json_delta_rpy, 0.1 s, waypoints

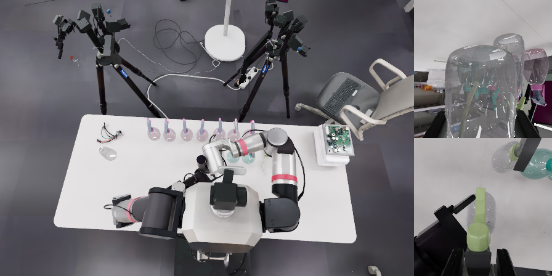R 205 37 284, 0 0 -100, 14 -99 0, 32. L 203 41 156, 56 -65 -51, 76 65 0, 66. Camera -6 52 1386, 32 2 -95, 5 -100 0

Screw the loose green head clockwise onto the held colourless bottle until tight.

{"right": {"position": {"x": -0.5, "y": 0.8, "z": -2.0}, "rotation": {"roll": 0.2, "pitch": 0.2, "yaw": -0.2}, "grip": 0.22}, "left": {"position": {"x": -0.1, "y": -0.6, "z": 0.4}, "rotation": {"roll": 0.3, "pitch": 0.1, "yaw": -0.2}, "grip": 0.29}}
